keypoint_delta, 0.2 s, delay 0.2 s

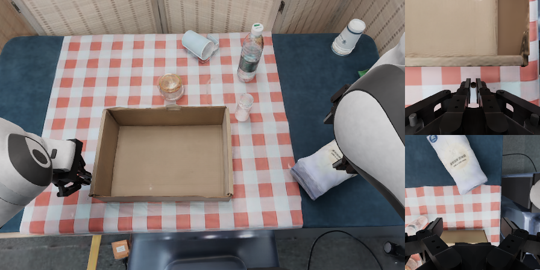R 255 460 187, 0 100 -1, -1 -1 -100, 85. L -316 698 177, 23 97 -1, 1 -1 -100, 8. Camera 765, 0 92 40, 100 -1 0

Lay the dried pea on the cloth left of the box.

L500528504494502511494501495
